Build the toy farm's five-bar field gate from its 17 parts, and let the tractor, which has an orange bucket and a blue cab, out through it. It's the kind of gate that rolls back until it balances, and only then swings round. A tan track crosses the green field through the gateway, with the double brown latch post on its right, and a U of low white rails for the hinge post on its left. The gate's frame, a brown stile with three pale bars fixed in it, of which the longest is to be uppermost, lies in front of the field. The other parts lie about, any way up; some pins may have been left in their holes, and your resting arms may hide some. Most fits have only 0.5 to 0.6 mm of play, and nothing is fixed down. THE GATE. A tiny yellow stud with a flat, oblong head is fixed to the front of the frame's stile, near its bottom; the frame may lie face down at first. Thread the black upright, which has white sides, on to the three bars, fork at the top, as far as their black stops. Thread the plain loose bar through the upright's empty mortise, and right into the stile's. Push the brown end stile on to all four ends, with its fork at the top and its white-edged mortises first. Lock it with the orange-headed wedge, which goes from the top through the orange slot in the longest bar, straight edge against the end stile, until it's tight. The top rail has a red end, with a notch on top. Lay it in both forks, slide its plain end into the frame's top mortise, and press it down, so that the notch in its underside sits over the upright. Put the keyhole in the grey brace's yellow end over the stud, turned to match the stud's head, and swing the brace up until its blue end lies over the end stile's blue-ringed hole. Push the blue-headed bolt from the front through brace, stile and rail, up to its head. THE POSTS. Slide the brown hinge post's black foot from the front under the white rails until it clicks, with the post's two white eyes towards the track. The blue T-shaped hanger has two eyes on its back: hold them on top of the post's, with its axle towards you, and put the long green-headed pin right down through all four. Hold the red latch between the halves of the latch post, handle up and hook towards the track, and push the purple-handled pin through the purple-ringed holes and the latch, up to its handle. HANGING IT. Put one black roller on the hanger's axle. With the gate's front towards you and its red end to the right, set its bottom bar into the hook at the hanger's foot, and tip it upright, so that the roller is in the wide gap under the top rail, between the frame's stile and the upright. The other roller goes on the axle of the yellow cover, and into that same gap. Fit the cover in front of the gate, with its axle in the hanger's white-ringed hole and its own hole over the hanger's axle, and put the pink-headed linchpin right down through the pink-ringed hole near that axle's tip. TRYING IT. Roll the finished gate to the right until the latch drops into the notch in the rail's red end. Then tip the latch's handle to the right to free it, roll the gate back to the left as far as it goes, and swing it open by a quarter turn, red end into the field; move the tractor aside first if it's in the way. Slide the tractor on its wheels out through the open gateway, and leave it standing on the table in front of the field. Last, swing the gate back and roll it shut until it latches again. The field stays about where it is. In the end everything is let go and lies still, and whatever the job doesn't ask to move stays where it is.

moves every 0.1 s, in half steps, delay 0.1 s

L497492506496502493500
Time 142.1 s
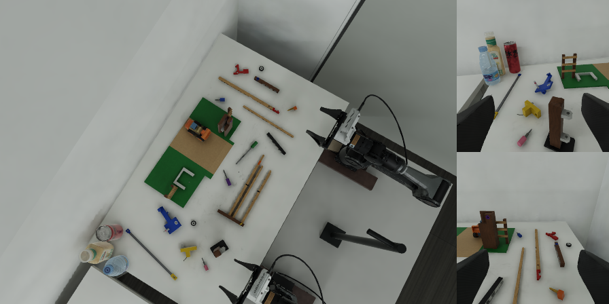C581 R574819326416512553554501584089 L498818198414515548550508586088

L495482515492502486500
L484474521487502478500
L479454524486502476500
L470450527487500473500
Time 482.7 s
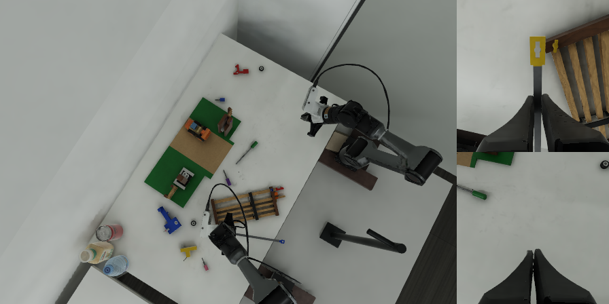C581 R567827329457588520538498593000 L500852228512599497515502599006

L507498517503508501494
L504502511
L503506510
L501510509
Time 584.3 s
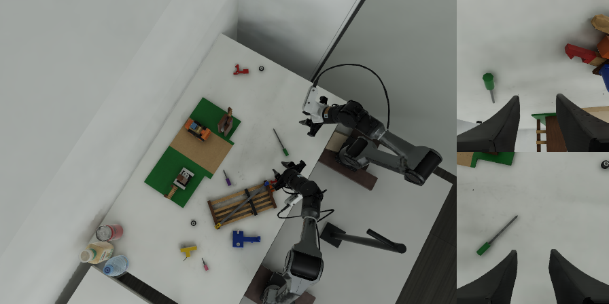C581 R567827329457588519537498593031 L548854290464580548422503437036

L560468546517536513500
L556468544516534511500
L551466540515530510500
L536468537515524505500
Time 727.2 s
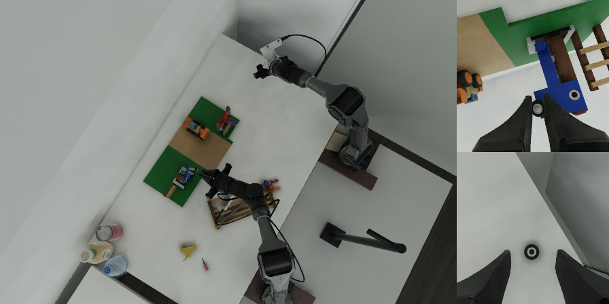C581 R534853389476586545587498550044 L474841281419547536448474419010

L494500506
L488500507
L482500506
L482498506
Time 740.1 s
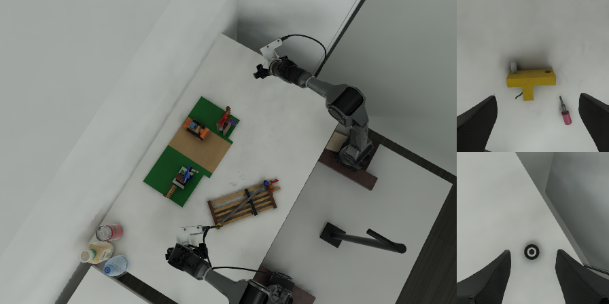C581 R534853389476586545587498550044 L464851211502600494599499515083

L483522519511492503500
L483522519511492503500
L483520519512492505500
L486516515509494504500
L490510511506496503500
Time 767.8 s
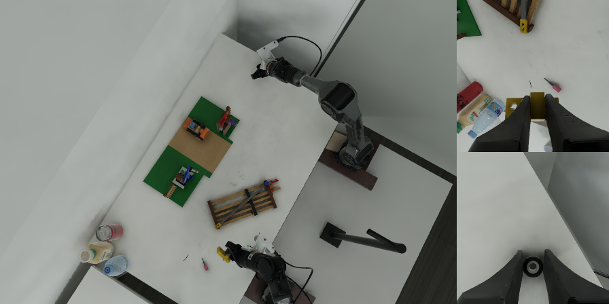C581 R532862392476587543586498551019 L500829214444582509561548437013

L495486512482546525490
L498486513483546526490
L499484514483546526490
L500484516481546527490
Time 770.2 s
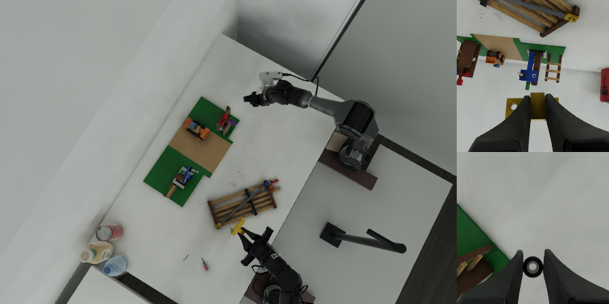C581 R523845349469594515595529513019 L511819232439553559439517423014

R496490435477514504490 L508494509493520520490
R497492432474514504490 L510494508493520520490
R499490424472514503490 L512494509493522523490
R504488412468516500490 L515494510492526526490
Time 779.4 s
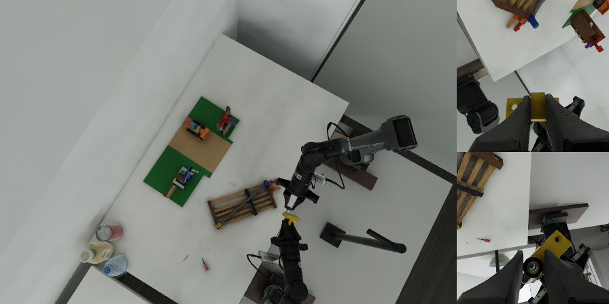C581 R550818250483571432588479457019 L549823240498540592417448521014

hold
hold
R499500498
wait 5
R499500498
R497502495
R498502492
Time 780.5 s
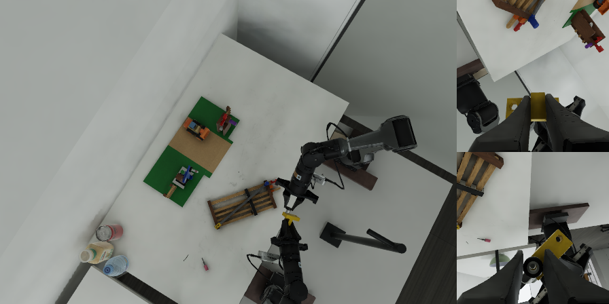C581 R550818250483571432588479456019 L549823240498540592417448521014

R498502492
R499500494
hold
hold
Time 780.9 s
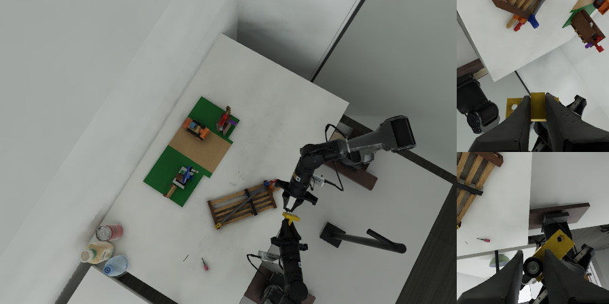C581 R549818249483571432588479457019 L549823240498540592417448521014

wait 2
R499500498
R497500495
R498502492
R498502492
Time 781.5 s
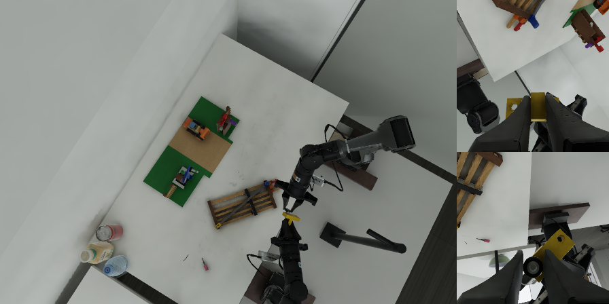C581 R549819248484571432588479457019 L549823240498540592417448521014

R497500495
hold
hold
hold
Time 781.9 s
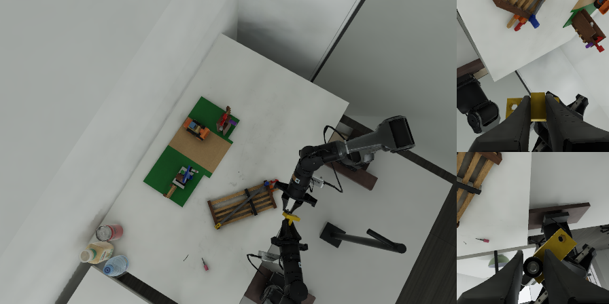C581 R549819248484571432588479457019 L549823240498540592417448521014

hold
R500500500498500501514
R500500500498500501512
R500500500500500500509
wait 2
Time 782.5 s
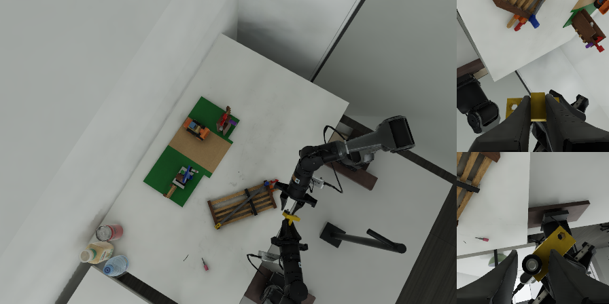C581 R549818247484571431588478457030 L549823240498540592417448521014

hold
R505500513
R510498522
R516496523502496499500
R517498520
R518502519
R518502519
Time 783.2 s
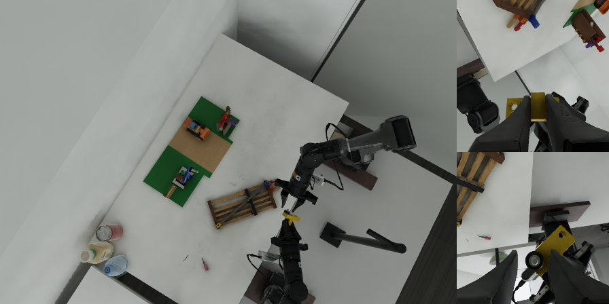C581 R549817250483571431588480457030 L549823240498540592417448521014

R518502519
R518502519
R519502521
R518502515
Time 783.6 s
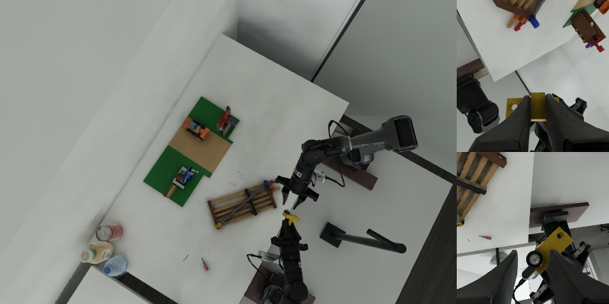C581 R550816252483571431588480457030 L549823240498540592417448521014

R515504510
R513506506
R512506505
R512506505
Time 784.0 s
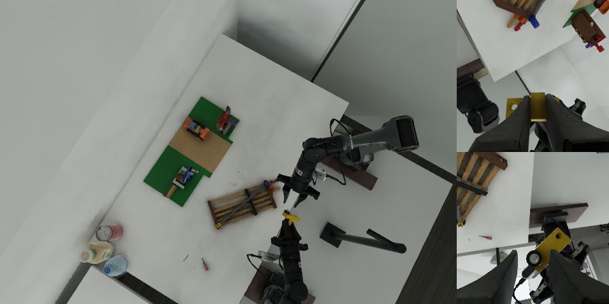C581 R550816253483571431588480457030 L549823240498540592417448521014

R512506505
R511506503
R506504503
R503502501
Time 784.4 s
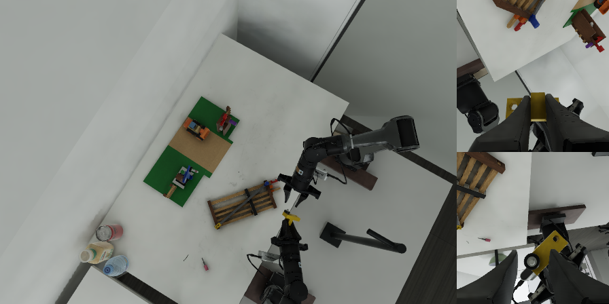C581 R552817254484571431588479458030 L549823240498540592417448521014

hold
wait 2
L485502502498494497490
L470504501496486493490
L457502506496474486490
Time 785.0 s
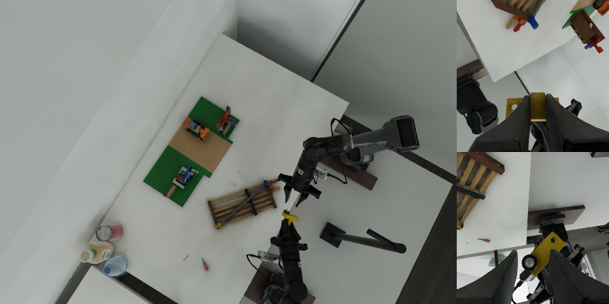C581 R552817254484571431588479458030 L548824240498540592417448521014

L451498511497468479490
R494502506504494502500 L439498515496462477490
R487504513508488505500 L433500516496458477490
R471510515512480509500 L433502516496460477490
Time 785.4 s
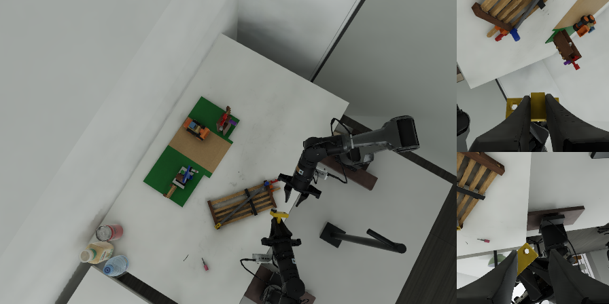C581 R552817254485572432589479459030 L538823242483542589411455504014

R457516514514474512500 L433504516497460476490
R447524508515466514500 L432502515499460475490
R445530505518462515500 L433502512501460474490
R442536504519460517500 L429502509503460473490
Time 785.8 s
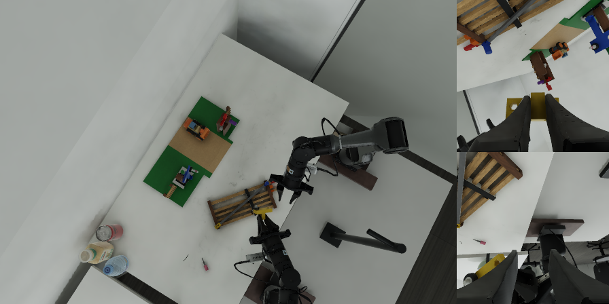C581 R546820256491576435595487472030 L525823244466546582408464482014

R442538504519458517500 L427502506505460474490
R444542500516456516500 L426504504507460473490
R446546499516456516500 L427502501508460474490
R450550497516456516500 L425502498511460475490
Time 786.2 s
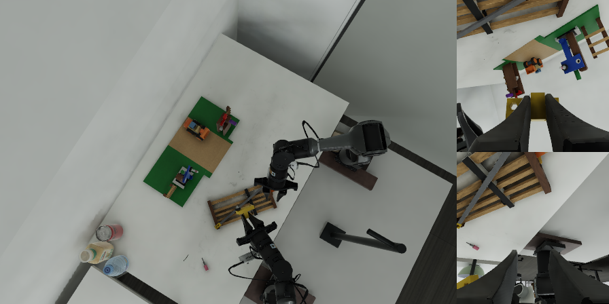C581 R536828257499581442600496492030 L512824244452550572412474460014

R450552497516454516500 L423502495511458475490
R453554495515454514500 L422502490514460476490
R458556495514456515500 L421500488516460476490
R474534495509468511500 L449498493514474480490
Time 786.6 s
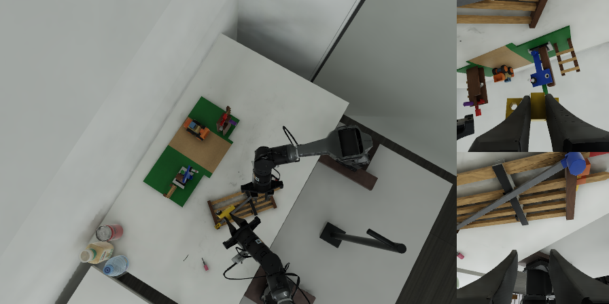C581 R528839256507586449599501515030 L497825242440553560423483438014

R476528495509472511500 L454498492515476482490
R474522495508476514500 L455498491514478485490
R475520494508478514500 L457498490515478486490
R483518491504484511500 L463494492515480486490
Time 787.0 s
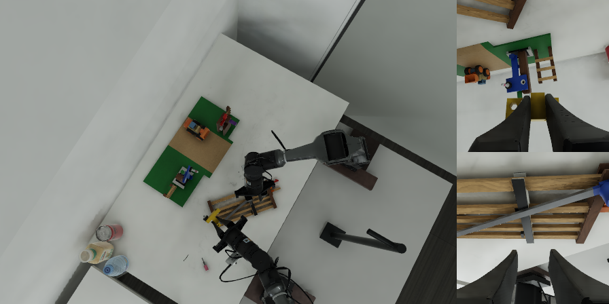C581 R524847256512588453596503529030 L487826239435555552433490426014

R487510489503490510500 L472492496514484489490
R488506488502494511500 L478492499514488489490
R490500487502494511500 L484494500513490490490
R489494490502496511500 L490492503514494492490
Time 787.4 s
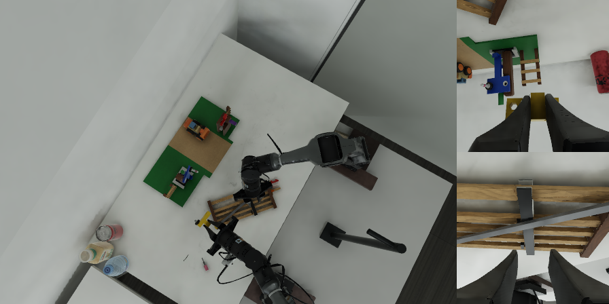C581 R523852254513588455594503534030 L481826237431556546441494420014

R493490492501496509500 L493492504514494492490
R494486494500498507500 L493490504514494492490
R494484497500498507500 L493490504515494494490
R494482497500498507500 L492490502515494494490
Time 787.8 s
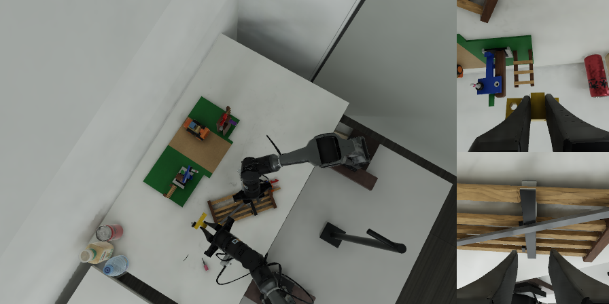C581 R523853254513588455594504535030 L478827235430557543445496417014

R495482496500498507500 L497490506513498495490
R495480496501498509500 L502488508511500496490
R494482497500498507500 L507488512510502497490
R496484498500498507500 L507488512510504497490
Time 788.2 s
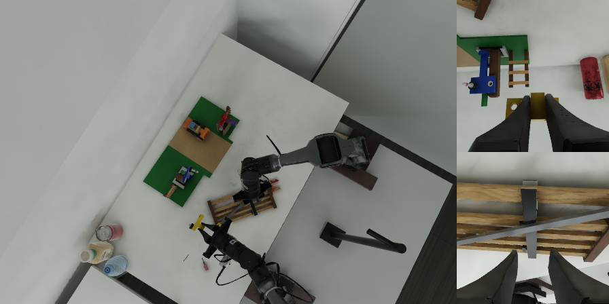C581 R523853254513588455594505535030 L477827235430557542447498415014

R497490499 L507488512510502497490
R497494499 L507488512511502496490
L508490509510502497490
L506490506508502498490
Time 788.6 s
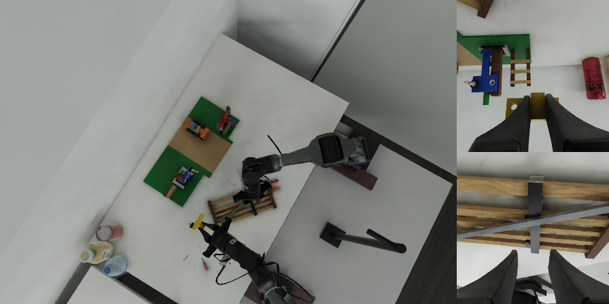C581 R522851253511589455593507536030 L477827236431557544447500415014

L504492502
L500494500
hold
hold
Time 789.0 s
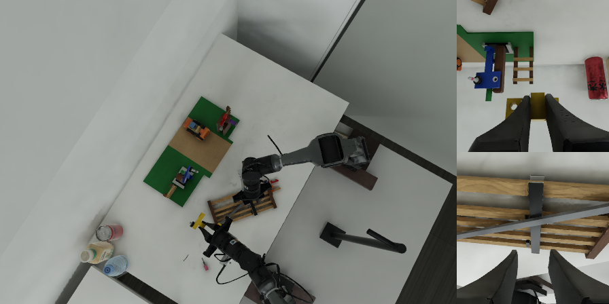C581 R522851253510589455593507536030 L477826236431557545446502416014

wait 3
R504512500503500494500
R508524498506502487500
R508522498506502487500
R509524495506502487500
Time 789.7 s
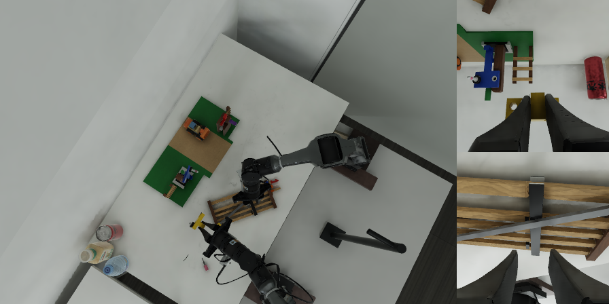C581 R522852253511589456593506536030 L477825236431556545447502415014

R508524493505500488500
R506524494504500491500
R507520496502500492500
R505518497502502492500
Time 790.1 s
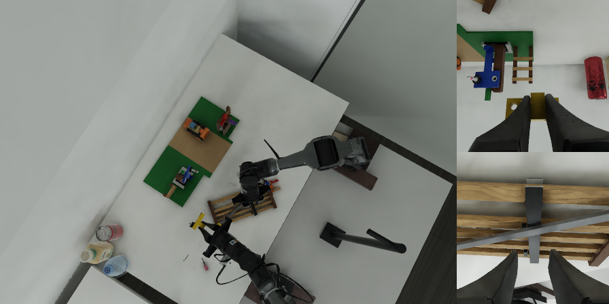C581 R523856252514590458593502536030 L477825236431556545447502415014

R501518497503502494500
R500522496503502494500
R500522496
R499516498
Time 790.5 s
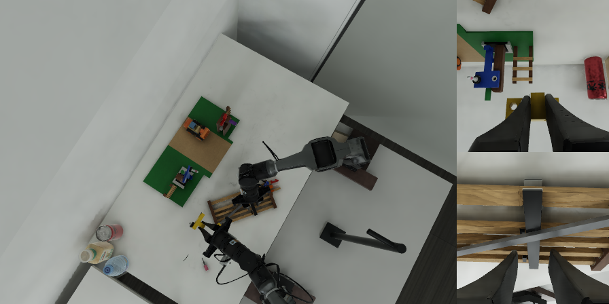C581 R523858251516590459593499536030 L477825236431556545447502415014

R498510501
R498506501
R498504501
R498504501502502499471
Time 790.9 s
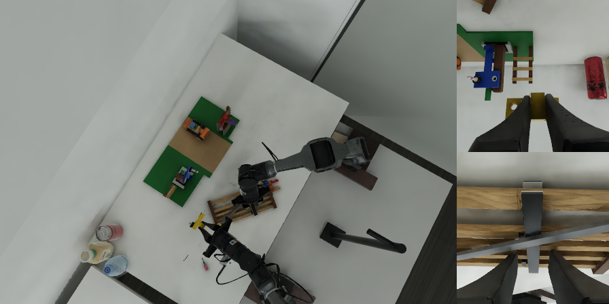C581 R523859251517590459593499536030 L477825236431556545447502416014

R498504501502502499471
R498504501502502499485
R500504500500500500490
R500504500500500500490
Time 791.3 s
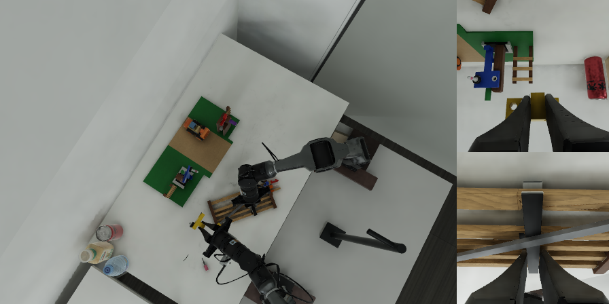C581 R523859251517590459594499535011 L477825236431556545447502416014

R501504502500500500490
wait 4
R503486501501500497490
R507470500
R504448519500500507490
R501428537499500519490
R498418557501500534490
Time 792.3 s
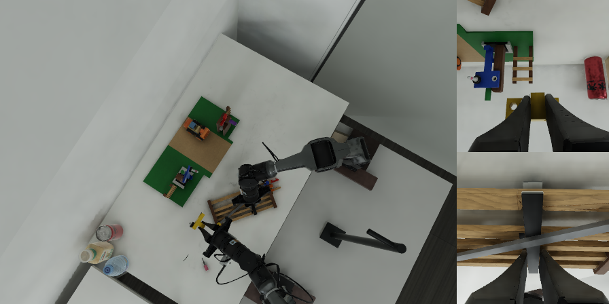C581 R523857252515590460594499534011 L477825236431556545447502416014

R493424574503500545490
R486438578509498550490
R483448577511496554490
R478454569514494555490
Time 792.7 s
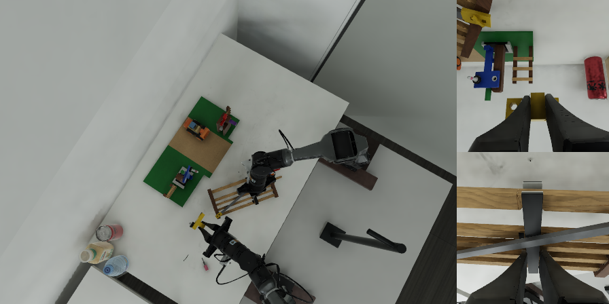C581 R524847262497593462592518535011 L477825236431556545447502416014

R475458564515492554490
R470460555515492554490
R465460551517492553490
R459462545518492554490
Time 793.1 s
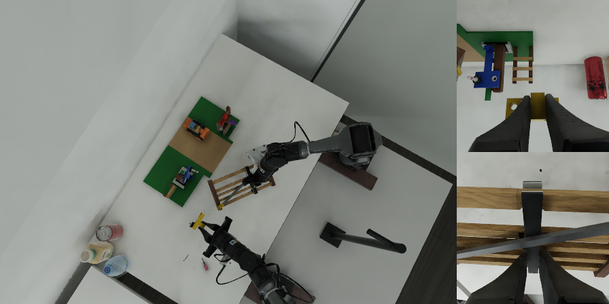C581 R523843271476591468583537542011 L477825236431556545447502416014

R454460541521492555490
R450460534521490555490
R447458531523490554490
R446462530524492553490
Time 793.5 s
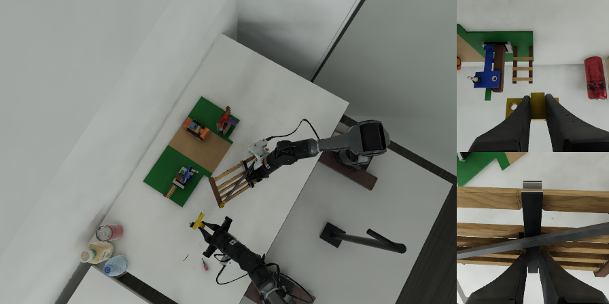C581 R520841276457586473569550552011 L477825236431556545447502416014

R444464531526494552490
R438460529529496553490
R434454530531498553490
R428442524531500553490
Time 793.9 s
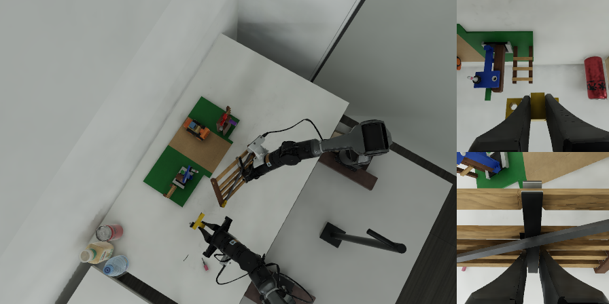C581 R515840280442579481556556561011 L477825236431556545447502416014

R424436521531500556490
R421432512530502554490
R420432505526504552490
R420426505523510551490
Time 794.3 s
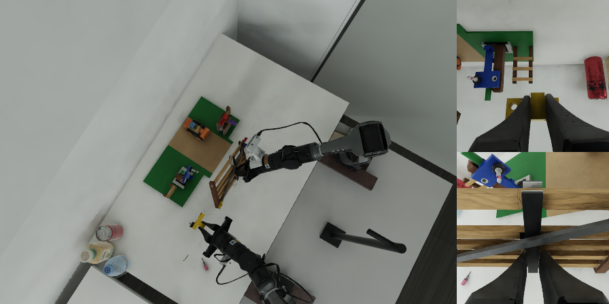C581 R507837281427567488543558569011 L477825236431556545447502416014

R416416508519516552490
R421414512519518549490
R427420515520520542490
R437434519520522534490
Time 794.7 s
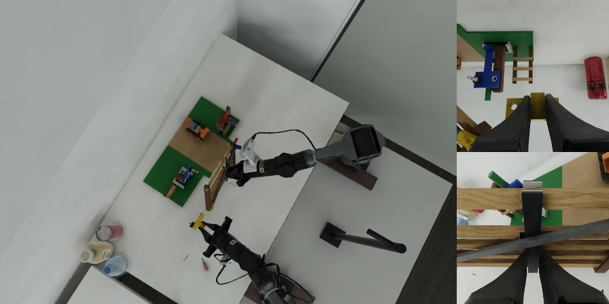C581 R498833279417556497537559572011 L477825236431556545447502416014

R444446519522522529490
R452458521524522525490
R457466521525520523490
R461470521526518520490
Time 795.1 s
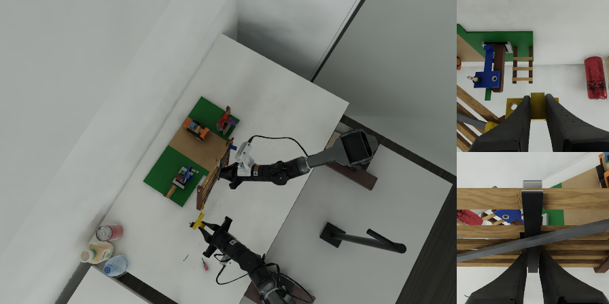C581 R492834280415551508541556572011 L477825236431556545447502416014

R464470521527516519490
R467474522532514518490
R467480522536514518490
R468478521538512517490
